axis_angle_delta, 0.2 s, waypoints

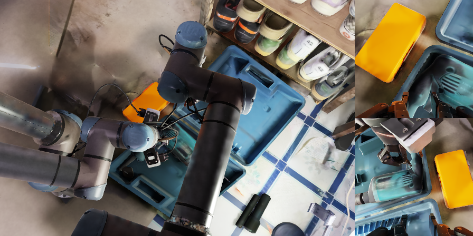R 485 114 229, -14 -9 -99, 21 97 -12, 37. L 334 124 106, 20 12 -97, 47 -89 -2, 37. Camera 232 -101 1129, 20 20 -96, 70 -71 0

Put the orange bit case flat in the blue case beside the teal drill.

right position: 3.0 8.4 -7.4; rotation: -0.07 0.07 0.99 6.9; gripper: 3.7
left position: -2.8 10.2 -0.8; rotation: -0.07 0.18 -0.98 23.9; gripper: 3.7
